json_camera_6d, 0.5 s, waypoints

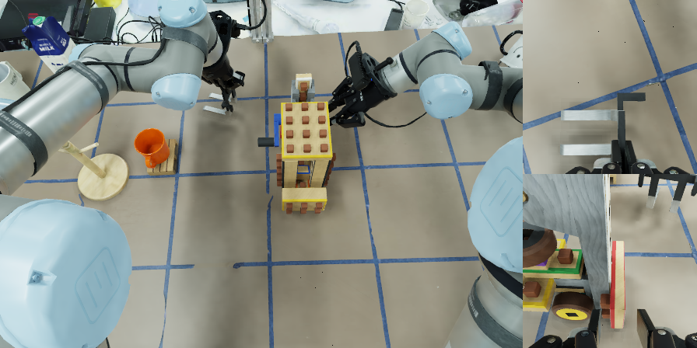R 164 -143 839, -68 36 64, -5 -90 44, 36. L -90 -218 852, 14 19 97, 95 26 -18, 7. Camera 802, -5 -42 -91
{"right": {"position": [0.164, -0.143, 0.839], "rotation": [-0.735, -0.263, -0.625, -0.055, -0.896, 0.442], "gripper": 0.036}, "left": {"position": [-0.090, -0.218, 0.852], "rotation": [0.288, -0.947, 0.144, 0.948, 0.261, -0.184], "gripper": 0.007}}

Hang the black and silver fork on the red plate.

{"right": {"position": [0.164, -0.143, 0.839], "rotation": [-0.735, -0.263, -0.625, -0.054, -0.896, 0.441], "gripper": 0.036}, "left": {"position": [-0.092, -0.223, 0.846], "rotation": [0.288, -0.948, 0.136, 0.948, 0.261, -0.182], "gripper": 0.000}}
